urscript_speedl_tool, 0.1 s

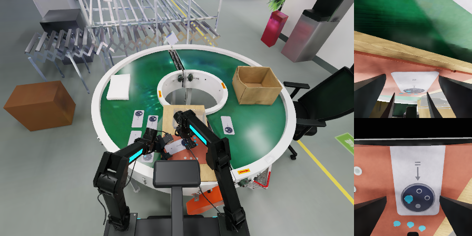R 73 843 515, 6 100 2, -41 1 91, 83. L -33 851 470, 58 76 29, -44 -1 90, 83. Camera 922, 2 76 64, 100 -2 0

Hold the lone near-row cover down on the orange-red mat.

speedl(in_tool([-0.017, -0.024, -0.016, 0.01, 0.09, 0.03]), a=5) # right
rq_move(0) # right
speedl(in_tool([0.000, 0.000, 0.000, 0.00, 0.00, 0.00]), a=5) # left
rq_move(0) # left
